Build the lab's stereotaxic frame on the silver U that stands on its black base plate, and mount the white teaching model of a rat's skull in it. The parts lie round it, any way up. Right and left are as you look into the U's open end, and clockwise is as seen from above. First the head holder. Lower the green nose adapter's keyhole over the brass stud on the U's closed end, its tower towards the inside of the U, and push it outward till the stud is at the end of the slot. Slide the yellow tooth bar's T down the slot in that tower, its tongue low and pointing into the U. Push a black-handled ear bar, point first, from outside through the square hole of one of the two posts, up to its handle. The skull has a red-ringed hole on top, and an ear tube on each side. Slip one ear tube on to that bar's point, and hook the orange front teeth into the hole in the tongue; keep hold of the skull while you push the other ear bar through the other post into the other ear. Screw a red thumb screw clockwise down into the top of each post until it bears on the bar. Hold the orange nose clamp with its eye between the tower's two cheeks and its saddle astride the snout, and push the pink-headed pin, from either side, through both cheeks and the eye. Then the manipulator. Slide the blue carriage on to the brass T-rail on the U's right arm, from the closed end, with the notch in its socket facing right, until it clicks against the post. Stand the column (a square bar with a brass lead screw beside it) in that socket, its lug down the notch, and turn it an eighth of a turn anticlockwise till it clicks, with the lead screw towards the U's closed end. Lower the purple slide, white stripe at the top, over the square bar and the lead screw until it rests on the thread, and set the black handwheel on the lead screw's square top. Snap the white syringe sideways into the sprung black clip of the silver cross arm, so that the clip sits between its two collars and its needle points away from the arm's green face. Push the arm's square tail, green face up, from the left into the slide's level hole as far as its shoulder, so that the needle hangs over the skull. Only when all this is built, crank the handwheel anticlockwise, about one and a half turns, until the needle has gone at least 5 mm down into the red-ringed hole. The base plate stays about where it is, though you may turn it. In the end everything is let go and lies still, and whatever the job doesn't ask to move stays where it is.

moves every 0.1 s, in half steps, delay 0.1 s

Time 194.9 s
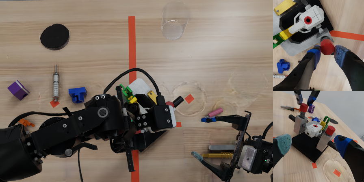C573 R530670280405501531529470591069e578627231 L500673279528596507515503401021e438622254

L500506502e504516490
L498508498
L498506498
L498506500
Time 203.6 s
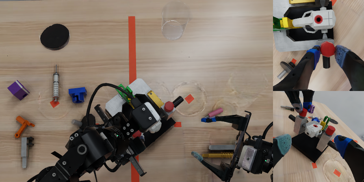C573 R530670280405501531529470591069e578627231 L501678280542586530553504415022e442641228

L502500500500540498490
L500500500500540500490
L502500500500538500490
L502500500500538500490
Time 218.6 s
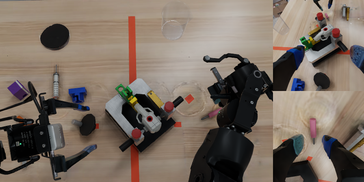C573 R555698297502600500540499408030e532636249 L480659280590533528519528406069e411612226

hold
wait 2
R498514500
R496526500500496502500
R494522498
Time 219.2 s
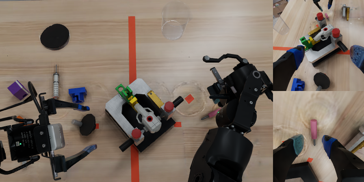C573 R554699298502600500540499409030e532635250 L480659280590533528519528406069e411612226

R502518498
R508518500
R510518496
R512510497
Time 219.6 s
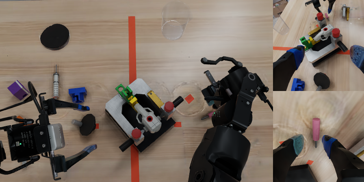C573 R552704298500600500542500409030e532635250 L480659280590533528519528406069e411612226

R512508501
R512510501e502494510
R512514499
R506514498
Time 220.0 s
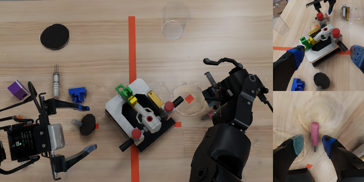C573 R554706298501600500542499409030e533634251 L480659280590533528519528406069e411612226

R502508498500500500470
R508502498500502500470
R506502496500502500484
R508502496498502500490
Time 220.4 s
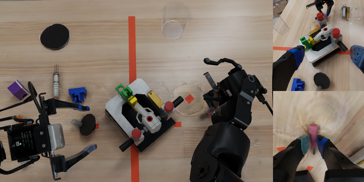C573 R553707298500600500542500409011e533634252 L480659280590533528519528406069e411612226

R508502496498502500490
R508502496498502498490
R508502496
R506502496
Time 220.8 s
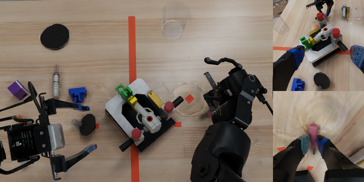C573 R553707298500600500542500409011e533634252 L480659280590533528519528406069e411612226

R506502496
R504502498
R504502498
R504502498
R504502498
R504502498
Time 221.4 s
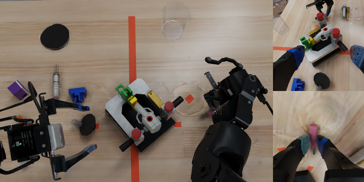C573 R553707298500600500541500409011e533634252 L480659280590533528519528406069e411612226

R502502498 L492506504492488498500
L482512505484474497500
R502502498 L474520503478468499460
R504502498 L472520501478470499460
R502502498 L472518503480470499467
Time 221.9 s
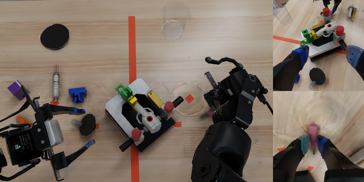C573 R553707298500600500541500409011e533634252 L477661281586534539535517408047e410611224

L472518503480470499486
R502502498 L472520501478470499495
L472520503478470499500
R502502498 L474520503478470499500
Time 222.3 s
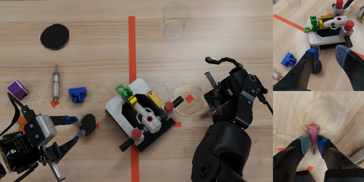C573 R553707298500600500541500409011e533634252 L472665283577539551554503416024e409609221

R502502498 L474518503480470499500
R502502498 L472518501480470499500
R502502498 L470518501478470499500
L472518501478470499500
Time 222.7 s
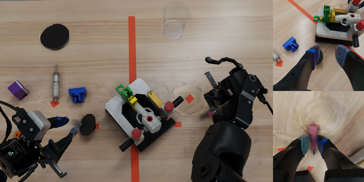C573 R553707298500600500541500409011e533634252 L467668284565546561571490431024e409608220

R502502498 L474518501478470499500
R502502498 L474520501478470499500
R502502498 L472518501480470499500
R502502498 L472518501478470499500
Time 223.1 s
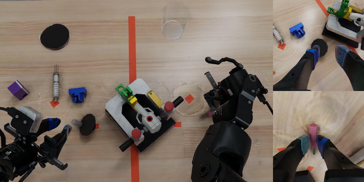C573 R553707298500600500541500409011e533634252 L461672286552554566584480450024e408608219

L472518499478470499500
R502502498 L472516501480470497500e503510488
R502502498 L474518499478470497500e505514486
R502502498 L472520499478468497500
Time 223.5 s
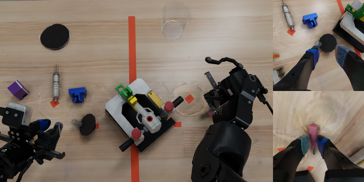C573 R553707298500600500541500409011e533634252 L454675287538563568593473473024e409608218

R502502498 L480520497478470497500
R502502498 L478518501478470497500
R502502498 L478516501478470497500
R502502498 L474520499478468495500
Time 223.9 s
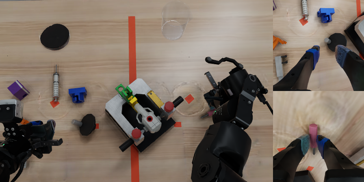C573 R553707298500600500541500409011e533634252 L449678288524572565595470498024e410612216

L474522497478468495500
L474522499478468497500
L476520499478470497500
R502502498 L476518499478470495500
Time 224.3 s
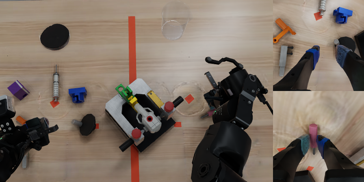C573 R553707298500600500541500409011e533634252 L444682288512581557592469524024e414619214

R502502498 L474516503478468495500
R502502498 L474516505480468497500
R502502498 L474516505480468497500e526534511
R502502496 L476516503478468495500e558564501
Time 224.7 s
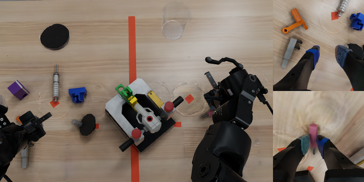C573 R553707298500600500541500409011e533634252 L439686288503589546583473548024e419626215

R502502498 L476516503480468495500
R502502498 L488514495486476491500e572556501
L492514494486480491500
L486510499488480495500
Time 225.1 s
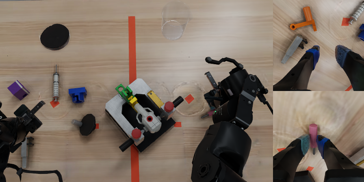C573 R553707298500600500541500409011e533634252 L435689289498594535573478565024e432638217

L486508503488480497500e545522524
L496506500492488496500e537516516
L498506502494488496500
L490508500492486498500
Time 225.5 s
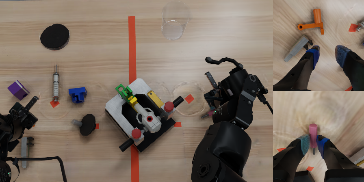C573 R553707298500600500541500409011e533634252 L432691289495596528565482574024e439642220

L488508499488484497500
L490508502488482495500e533508529
L496504502494488496500
hold
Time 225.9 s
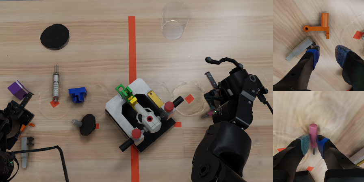C573 R553707298500600500541500409011e533634252 L429692289493598521557487581024e443643225

hold
hold
hold
hold
hold
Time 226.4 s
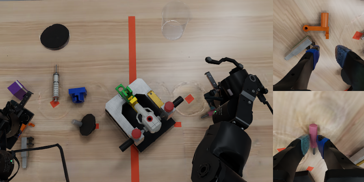C573 R553707298500600500541500409011e533634252 L429692289494598521556486582024e444643225

hold
R502468494506492500490
R502434492510486502490
R496426496520478503490
R488434499526472505490
R489448487524470503490
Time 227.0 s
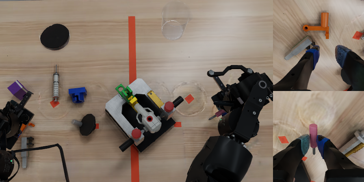C573 R556697296500600508551507414011e530638245 L429692289494598520556486582024e444643225

R487452487524470501490
R483454487522468501490e511524444
R481456485520466499490e518520447
R491458484518466493490
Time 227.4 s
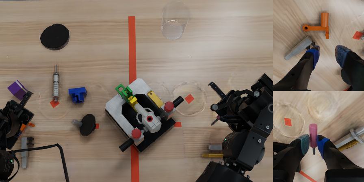C573 R554688294495597522568519430011e530642235 L429692289494598520556486582024e444643225

R491458484518466493490
R483460485518466495490
R481462483516468495490e575512439
R473466483514466495490e589508438
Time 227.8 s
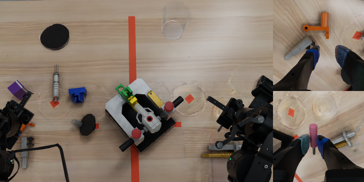C573 R553681291494594534583524450011e533644226 L429692289494598520556486582024e444643225

R489472475513462485490
R477472481515464489490
R477470485515466489490e542492462
R475474483513466489490e552490464
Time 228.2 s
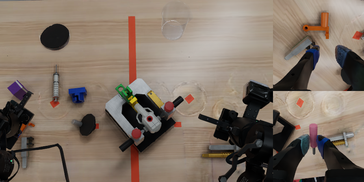C573 R549675288492591541594520474011e544645215 L429692289494598520556486582024e444643225

R477478481513466485490
R469480481511464486490
R469482483511464486490
R471484483509466484490e541484482
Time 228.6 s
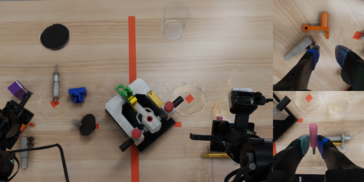C573 R545671285491588546599511498011e552643209 L429692289494598520556486582024e444643225

R467488480507466484490e547482486
R467490480507464484490
R463492480505464484490
R463494482505466484490
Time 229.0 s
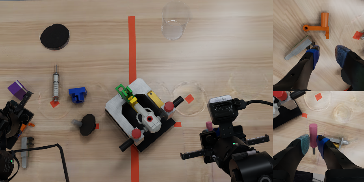C573 R539669281491587548598498522011e559640206 L429692289494598520556486582024e444643225

R461496482503466484490
R461502480501466484490e524492511
R459502482501464484490e521494517
R459504484501464484490
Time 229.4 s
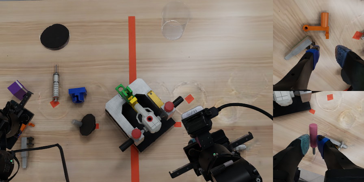C573 R532670278490588547589486544011e562639206 L429692289494598520556486582024e444643225

R457504484501464484490
R457508484499466484490
R457512484497466484490
R453514484495466484490
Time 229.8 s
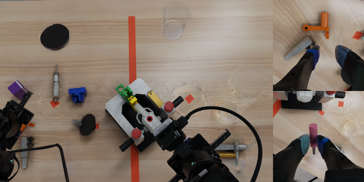C573 R524672275490589544573476564011e562639210 L429692289494598520556486582024e444643225

R449514486495466486490
R447516488495466488490
R449518486493466488490
R447520486491466488490
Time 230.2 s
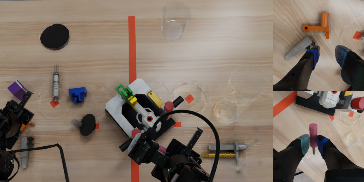C573 R515676271491592538552472581011e559641215 L429692289494598520556486582024e444643225

R447520488493466488490
R447522488490466490490
R447524488488466489490
R445526487488468489490
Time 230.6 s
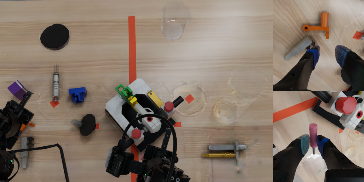C573 R506682268491595529528474592011e552644218 L429692289494598520556486582024e444643225

R443526487486468489490e384510453
R443526485484466489490e405506474
R441532475480470493490
R448534490484466491490
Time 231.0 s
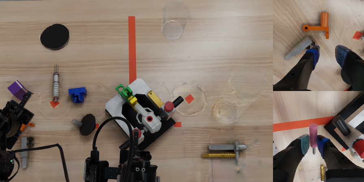C573 R495689264492598518504483598011e538645216 L429692289494598520556486582024e444643225

R446530496486468493490
R464514502494480496490
R466512498494484498490
R464516498492482498490e486490549
